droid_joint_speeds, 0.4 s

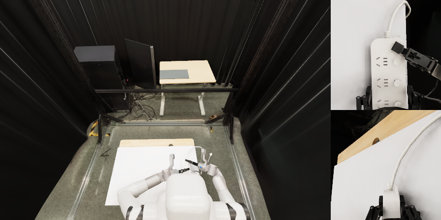R joints -2 18 -12 -85 64 44 4, 432 -115 68, 53 63 -57, 1 -67 -74, 31. L joints -28 29 73 -95 -109 9 32, 349 -80 71, 34 -63 -70, 0 -74 67, 70. Camera -49 76 1352, 66 0 -75, -2 -100 -2

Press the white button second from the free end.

[-0.02, -0.12, -0.05, -0.33, -0.10, 0.13, -0.61, 1.00, 0.10, 0.29, -0.07, -0.14, -0.06, 0.03, -0.34, 0.77]
